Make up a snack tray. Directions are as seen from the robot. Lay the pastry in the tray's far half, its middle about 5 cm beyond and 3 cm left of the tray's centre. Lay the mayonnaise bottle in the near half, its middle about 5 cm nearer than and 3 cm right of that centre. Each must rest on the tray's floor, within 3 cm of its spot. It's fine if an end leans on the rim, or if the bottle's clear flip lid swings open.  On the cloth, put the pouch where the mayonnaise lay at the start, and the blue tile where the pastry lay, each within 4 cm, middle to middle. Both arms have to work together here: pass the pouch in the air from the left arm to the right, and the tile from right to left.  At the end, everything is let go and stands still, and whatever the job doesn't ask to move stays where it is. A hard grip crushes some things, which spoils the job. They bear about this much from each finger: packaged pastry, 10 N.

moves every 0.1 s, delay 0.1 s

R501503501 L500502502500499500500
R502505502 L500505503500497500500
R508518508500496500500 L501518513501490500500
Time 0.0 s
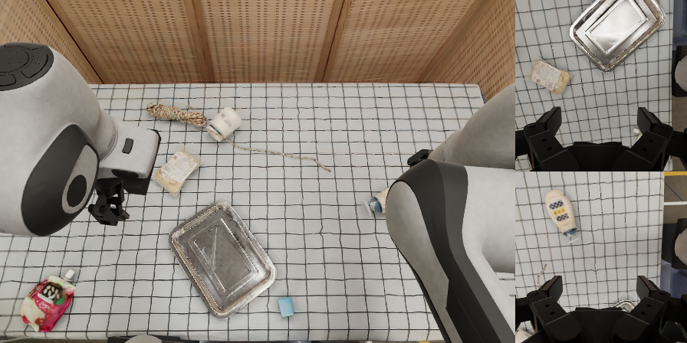C568 R563642290499600499492499400085e554555174 L441644299497600497488496401085e430555185

R513532514500494500500 L501531522501483500500
R523555522499490500500 L502553535501473500500
R531573528498487500500 L503571543500466500500
R537586532497485499500 L505583550499460499500
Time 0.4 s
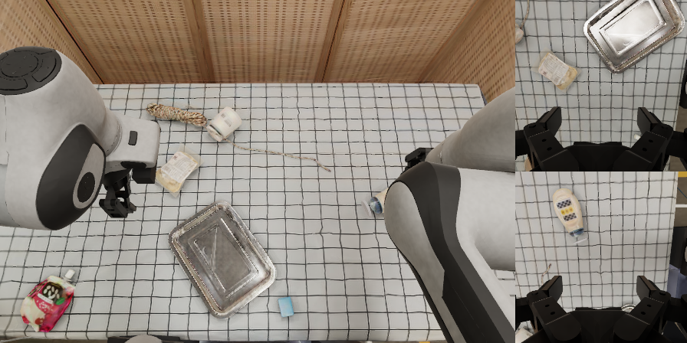C568 R567651295499600503499503400085e556553181 L440652307497600501509501400085e432552194

R539592534496484499500 L506589553498458499500
R539592535496484498500 L507589555498457498500
R539590535496484498500 L508585557498458497500
R536581533496485498500 L508576555498462497500
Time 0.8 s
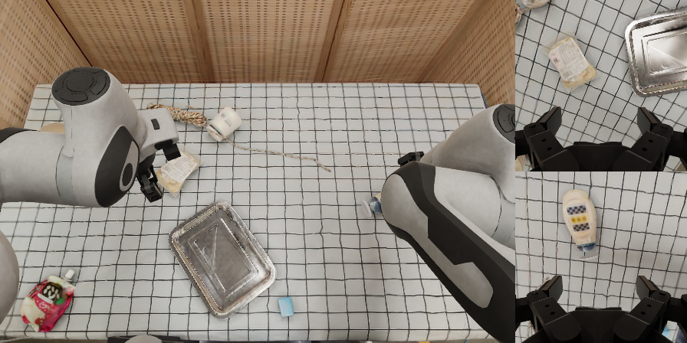C568 R575672303498600503512503401085e559548201 L441673318497600501544502410085e435548217

R533572533497486498500 L506568552499465498500
R527559529497489499500 L505556544499471499500
R522549526498491500500 L503546537500476500500
R516538520498493500500 L502534528500483500500
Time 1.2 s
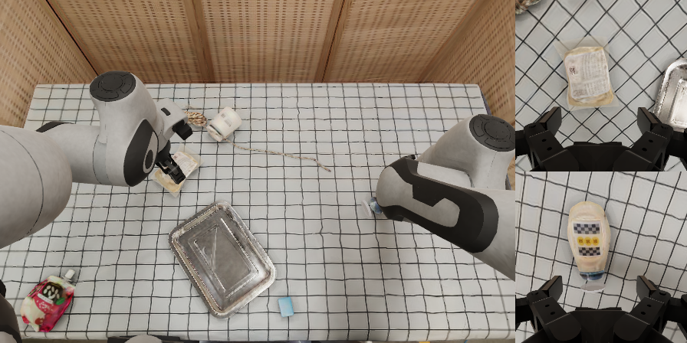C568 R584693311500600501526500403085e563550228 L443694332500600499574499433085e434552245

R513529516499495500500 L500525522501487500500
R509520511499497500500 L498516515501491501500
R507514507 L498511511501494501500
R505510504 L499507507501497501500
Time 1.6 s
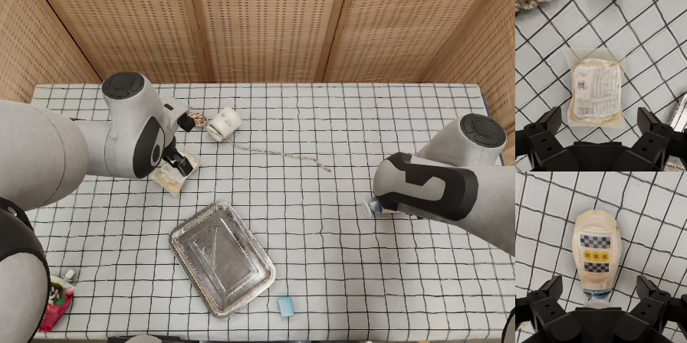C568 R587699315501600500530499405085e564553238 L443699337501600499581499441085e434556254

R504507503 L500505505
R504507502 L500504504
R503507502 L500505504
R503507502 L500505504
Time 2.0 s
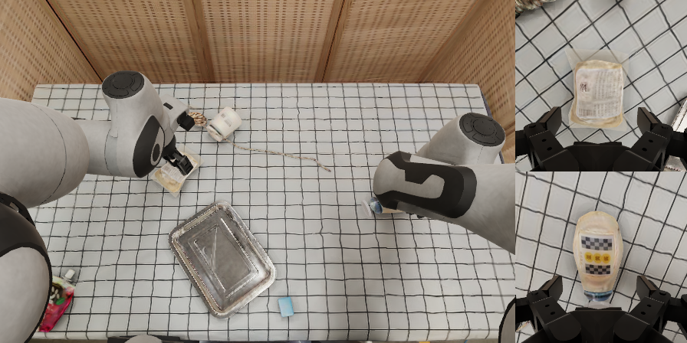C568 R587699315501600500530499405085e564553239 L443699337501600499581499441085e434556255

R503507502 L500505503
R503506502 L500504502
R502504501 L500503502
R501502501
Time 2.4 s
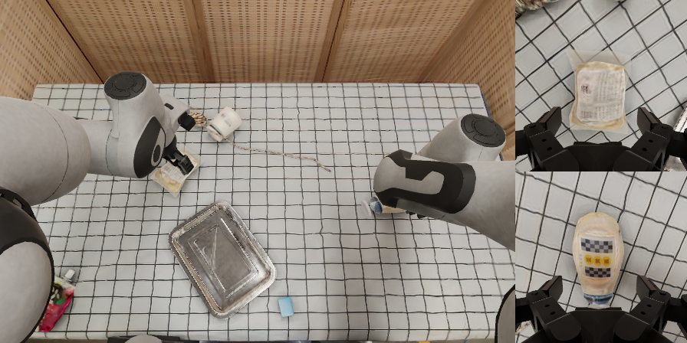C568 R588701315500600499530499405085e564554240 L443700338500600500581500442085e433557256

hold
R499498500
R499498500
R499498499
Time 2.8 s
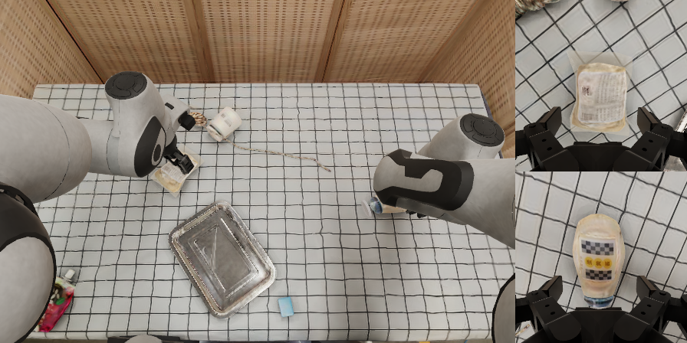C568 R588701316501600499530499405085e564555241 L443701339500600500581500442085e433557257

R499498499
R499498499
R499498499
R499498499
R499498499
R499502499 L500503499
R498506499 L500507499
R498517499 L500518499
R498528500 L500529499
R498535499 L500535499
R497539498 L500537498
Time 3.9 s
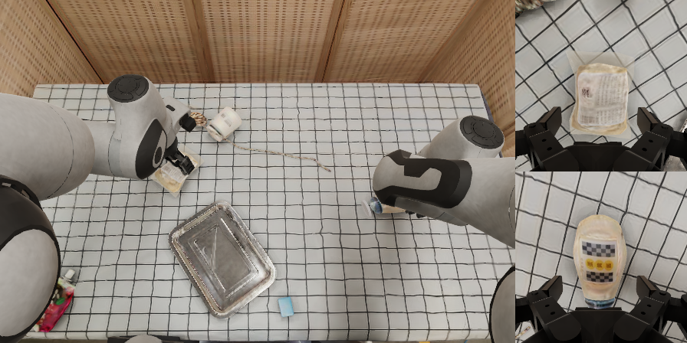C568 R588704316500600500530500405085e564556244 L443705339500600500581500442085e433559260

R497536499 L500532499
R497530500 L501526501
R498522502 L501518503
R499516504 L501513504
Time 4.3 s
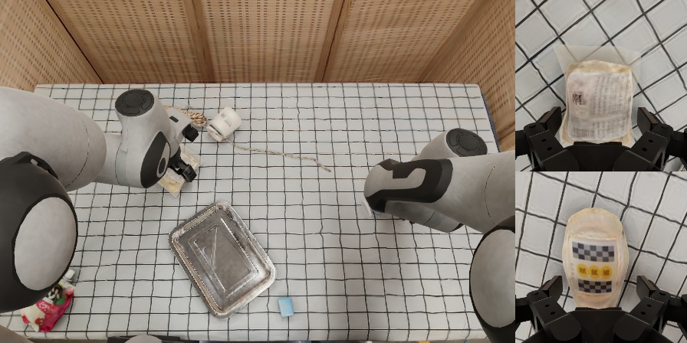C568 R588713314501600499530499405085e565559250 L443713337500600500581500442085e434562265

R499511505 L500508504
R499509505 L500506504
R499508505 L500504503
R498507504 L500503503
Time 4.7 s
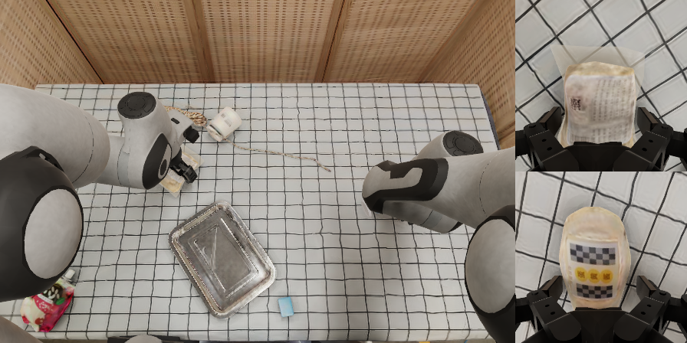C568 R588714315501600499530499405085e565560252 L443715338500600500581500442085e434563267

R498507504 L501503503
R498507504 L501503503
R498507503 L501503502
R499506503 L500503501
R500505502500499501460 L500502501500500500490
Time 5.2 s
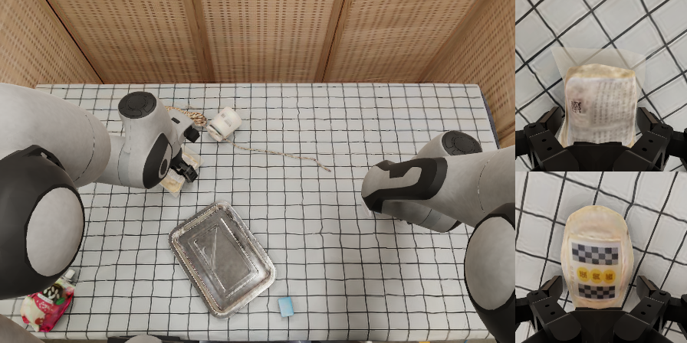C568 R587715315501600499530499405085e565561253 L443715338500600500581500442085e434564267

R501503501500499501460 L500501500500500500490
R501500501500500500460 L500500500500500500491
R500499500500500500460
R500499499500500500460
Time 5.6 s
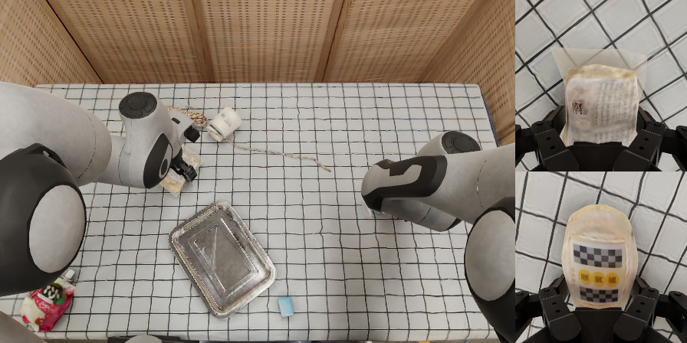C568 R588716316500600500531500405068e566562254 L443716338500600500581500442075e434564268

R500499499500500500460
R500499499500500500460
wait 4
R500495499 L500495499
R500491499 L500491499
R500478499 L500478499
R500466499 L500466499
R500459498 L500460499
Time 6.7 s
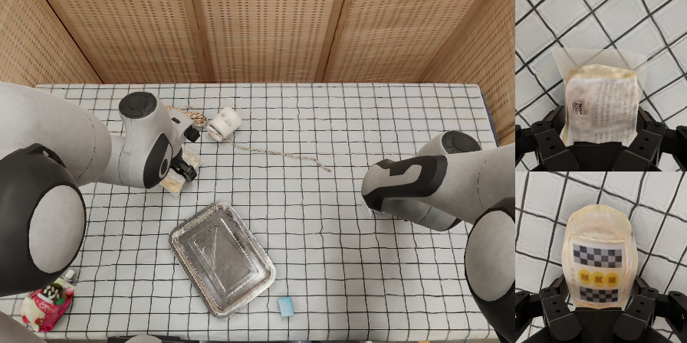C568 R588715316500600500531500405068e566561252 L443714339500600500581500442075e434563266

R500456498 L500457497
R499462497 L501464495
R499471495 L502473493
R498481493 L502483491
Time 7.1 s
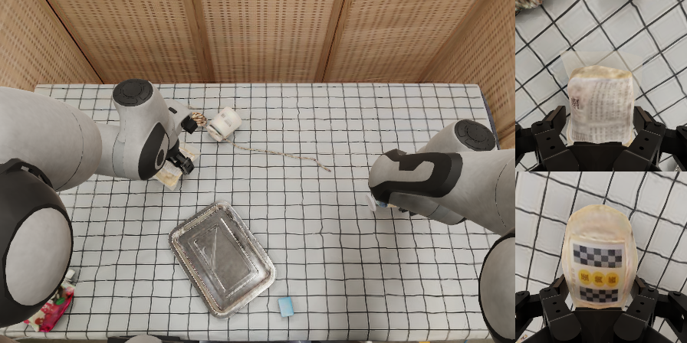C568 R588706318498600501531501405068e565558247 L443705341499600502581502442075e434560262

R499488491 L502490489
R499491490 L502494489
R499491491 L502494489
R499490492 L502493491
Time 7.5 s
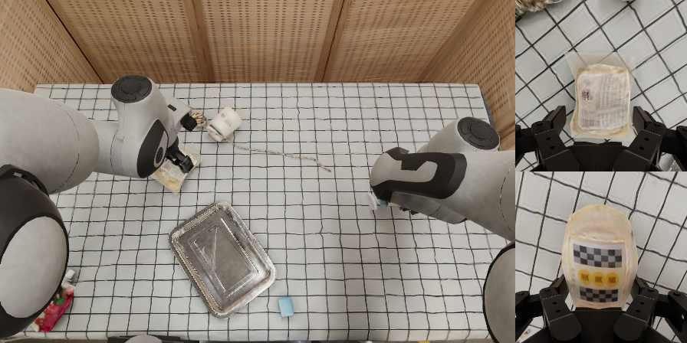C568 R588706317498600500531501405068e565557246 L443705340499600501581502442075e434559260

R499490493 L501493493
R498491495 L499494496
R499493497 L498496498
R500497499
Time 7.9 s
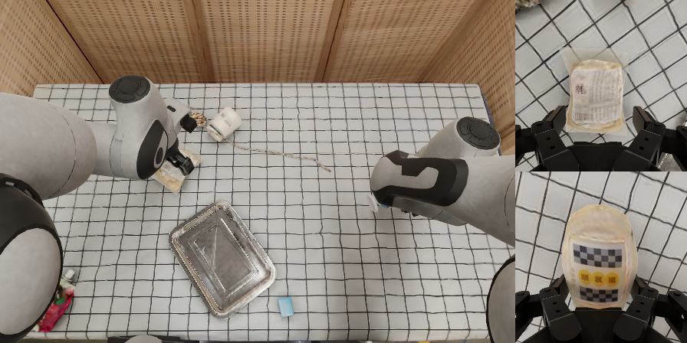C568 R587704316500600500531500405068e564555244 L443703338500600500582500442075e434558258

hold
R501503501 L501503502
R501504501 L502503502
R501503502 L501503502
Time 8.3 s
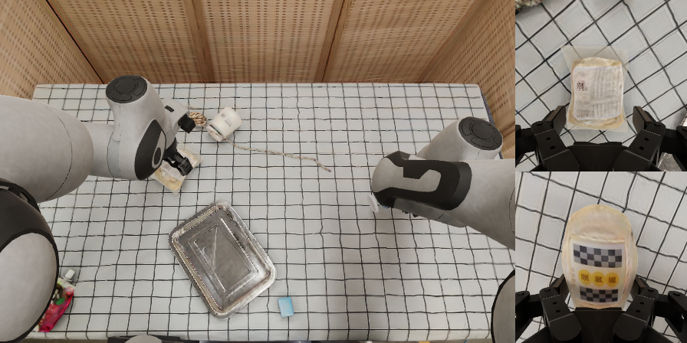C568 R587703315500600500531500405068e564555242 L443702338500600500581500442075e434557257

R501503502 L501503502
R501503502 L501503502
R501503502 L500503502
R501503502 L500503502
R501503502 L500503502
R501503502 L500503502500500500510
R501503502 L500502502500500500510
R501502503 L500501503500500500509
R501501503 L500500504
R501500504 L500500504
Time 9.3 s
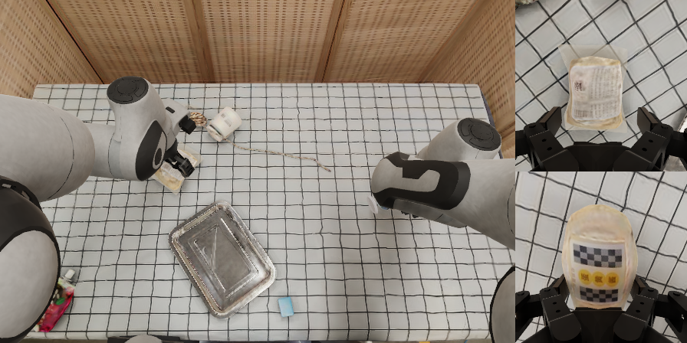C568 R587703315500600499531499405068e564555243 L443703338500600499581500442085e434558258

R501500503 L500500503
hold
hold
hold
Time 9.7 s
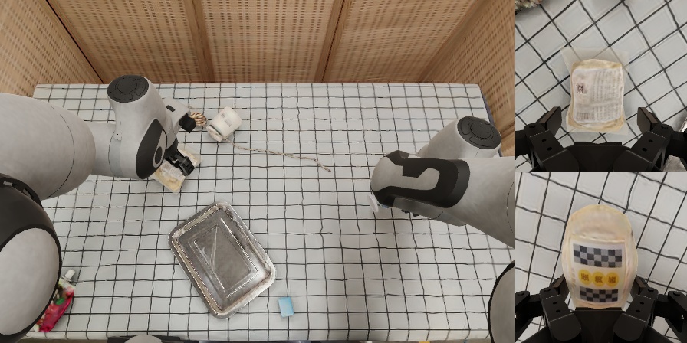C568 R588703316500600499531500405068e564555243 L443703338500600500581500442085e434558259

hold
L500503501
L499506502500498500500
L499515503
L499523505500497500500
L500527505500497501500
L501528505501497501500
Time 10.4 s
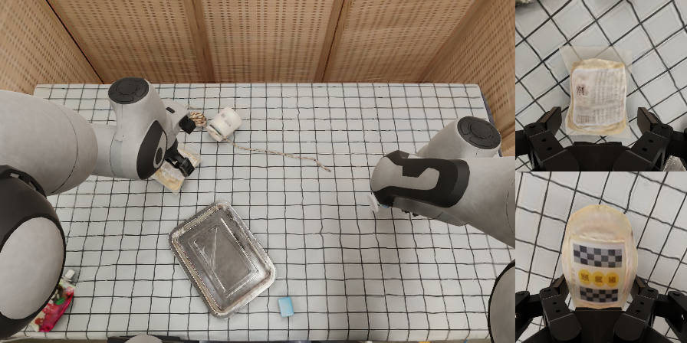C568 R588703316500600500531500405068e564555243 L443706339501600499582499442085e433559261

L502524504
L502519504
L501513503
L501508503
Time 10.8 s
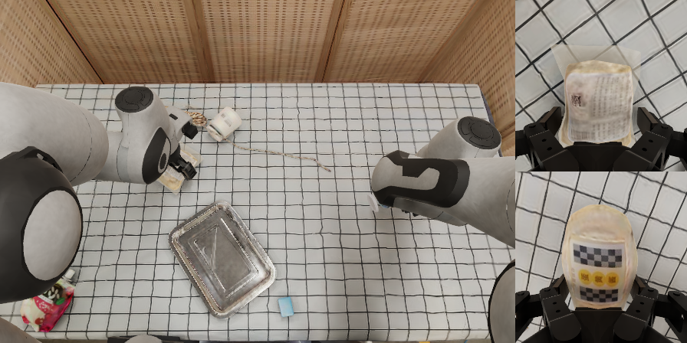C568 R588703316500600500531500405068e564555243 L443714339501600499582498443085e434563267

L501504503
L501502502
L501501502
L501500502
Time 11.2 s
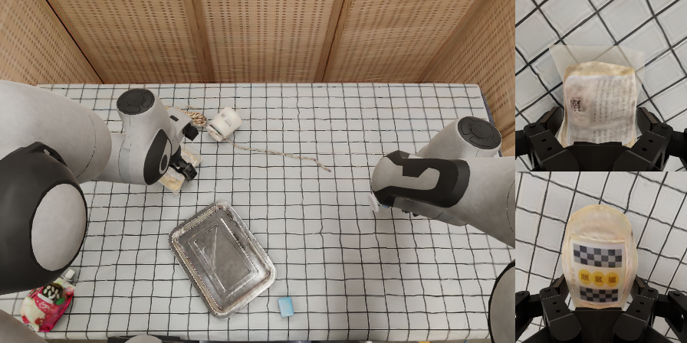C568 R588703316500600500531500405068e564555243 L443715339501600499582498443085e434564268

L501500502
L501500502
hold
hold
L499500500500500500490
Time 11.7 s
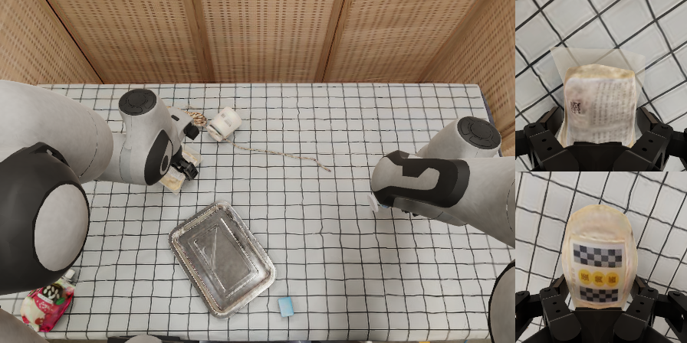C568 R588703316500600500531500405068e564555243 L443715340500600500583500444085e434564268

L499500499500500500490
L499500499500500500490
hold
hold
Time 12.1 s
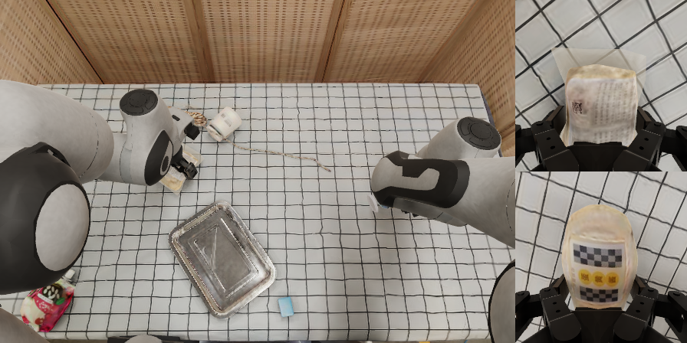C568 R588704316500600500531500405068e564555243 L443715340500600500583500445075e434564268

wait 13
L501499499
L500497499
L500490499
L500483499
L501475499
L501467499
L501463498
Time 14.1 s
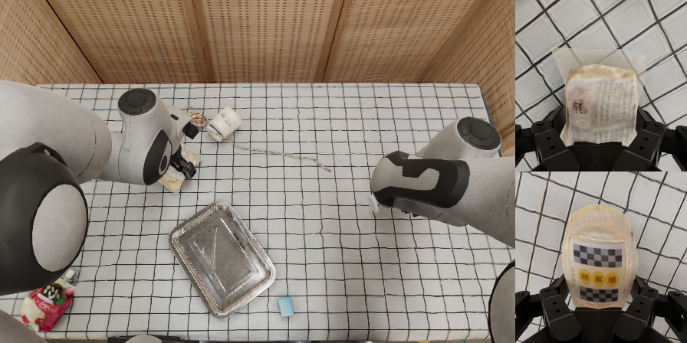C568 R588704316500600500531500405068e564555243 L443714340500600500583500445075e434564267

L501463497
L501468496
L502473495
L502480494
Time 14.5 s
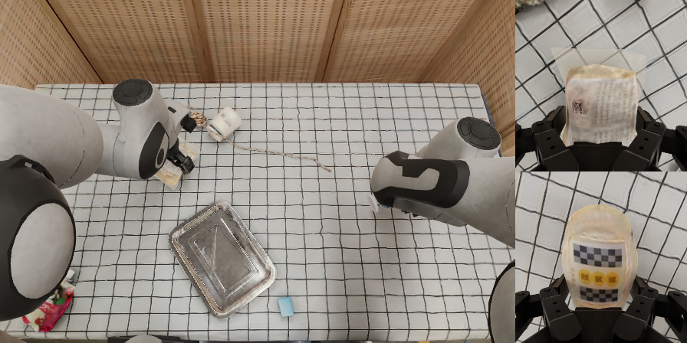C568 R588704316500600500531500405068e564555243 L442707341499600501583501445075e434561263

L503484494
L503487495
L503488496
L503488496
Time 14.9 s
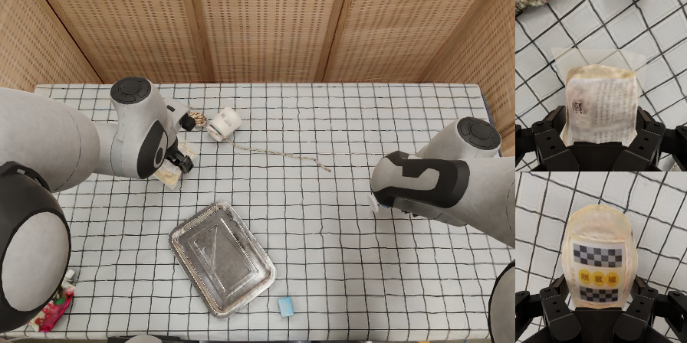C568 R588704316500600500531500405068e564555243 L442706341499600501583501445075e434560261

L503488497
L503489497
L503491498
L502495498
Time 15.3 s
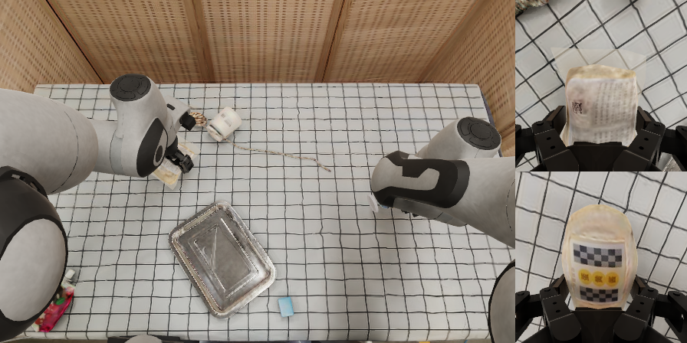C568 R588704316500600500531500405068e564555243 L443704340499600500583501445075e434559260

hold
L500502499
L500504500
L500503501
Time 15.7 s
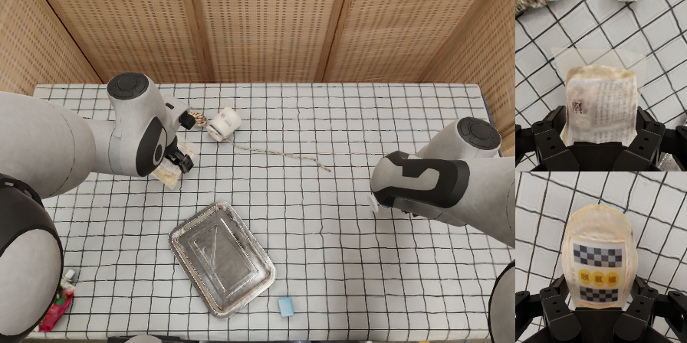C568 R588704316500600500531500405068e564555243 L443702339500600500583500445075e434558258

L500503502
L500502503
L500502503
L500502503
L500502503
L500502503
L501502500
L503502497500501500500
L511502480500505500500
L519502464500508500500
L530501440500512500500
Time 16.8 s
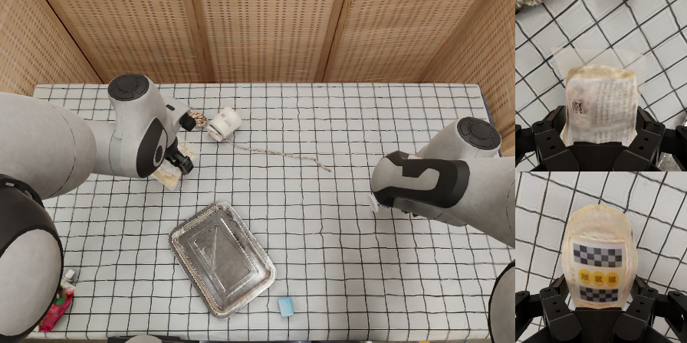C568 R588704316500600500531500405068e564555243 L444703338500600499582500443075e434557257

L538497422501515500500
L541492411502517500500
L540488407502518501500
L534487416503516501500
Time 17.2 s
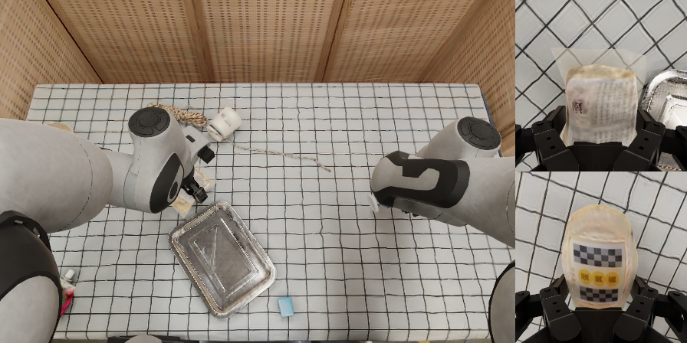C568 R588703316500600500531500405068e564555243 L455706318501600497573498431075e437555251

L528487426503514501500
L520488443503511501500
L515490455503509500500
L510496470503507500500
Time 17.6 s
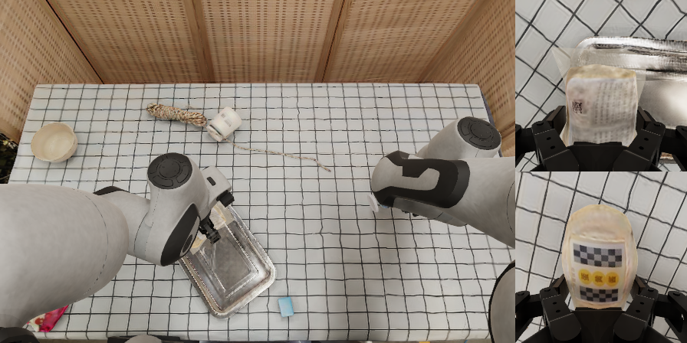C568 R588703316500600500531500405068e564555243 L465705296500600497562498421075e440550237

L507501479503505500500
L504509487502503500500
L502515492
L502519495
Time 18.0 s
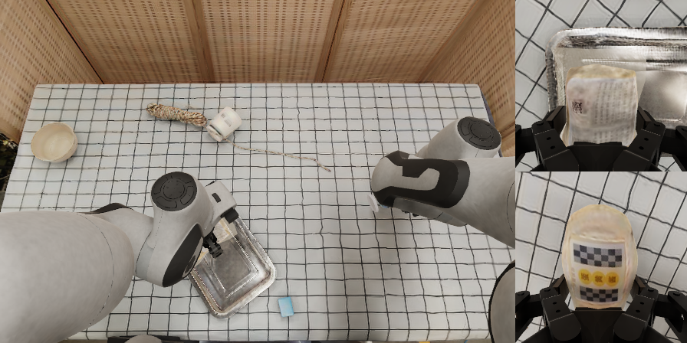C568 R588703316500600500531500405068e564555243 L466705291500600499559499419075e441550235

L502522496
L502522497
L501520498
L502516500
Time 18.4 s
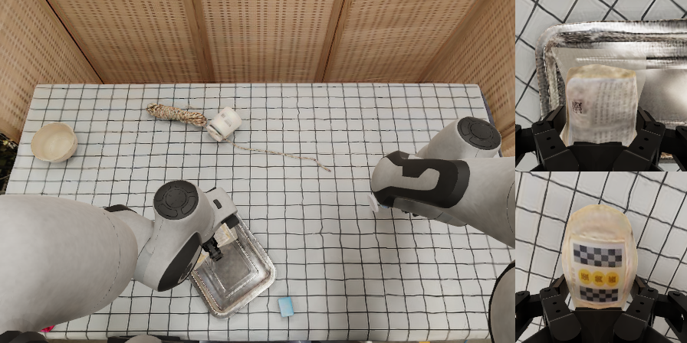C568 R588703316500600500531500405068e564555243 L466710290500600499557500418075e441551240

L504512501
L506508502
L507506502
L507504502
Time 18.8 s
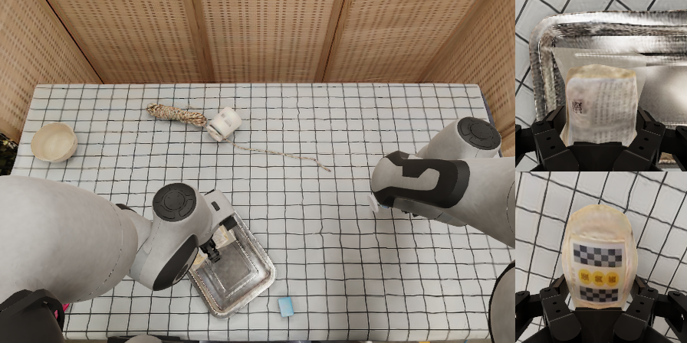C568 R588703316500600500531500405068e564555243 L465713290500600499558499418075e441552245

L506503501
L506503501
L506503501
L505503501501499500510
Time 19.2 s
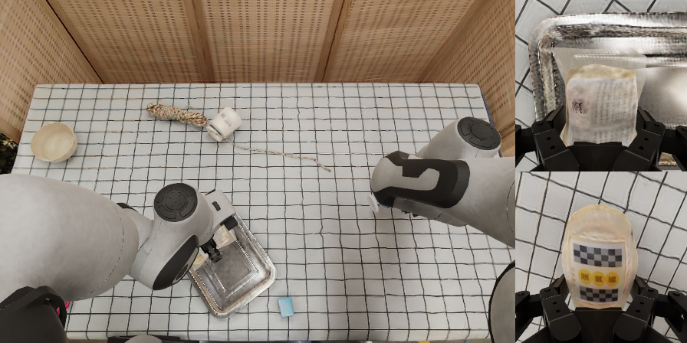C568 R588703316500600500531500405068e564555243 L465713290500600499557499418075e442552245

L504503501500499500510
L502502501500499500510
hold
hold
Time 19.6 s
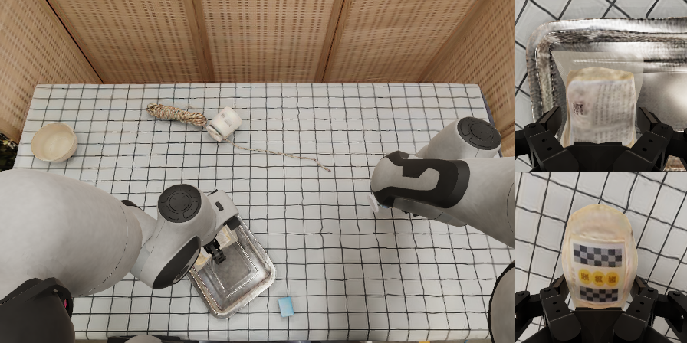C568 R588703316500600500531500405068e564555243 L467714290500600500558500419085e442553246

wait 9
L499495499
L499490499
R497500499 L499476499
R494500498 L498463499
